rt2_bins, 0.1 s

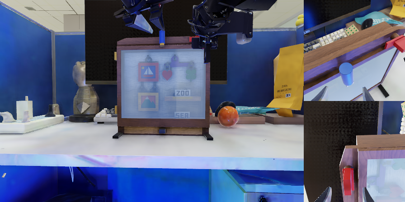R 490 -151 283, 100 -10 0, 0 1 -100, 32. L 495 -29 304, 74 -51 -44, -56 -83 0, 35. Camera -39 -17 124, 100 0 -3, 0 -100 0

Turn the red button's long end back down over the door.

0 130 127 128 128 128 128 165 117 142 127 128 129 128 151
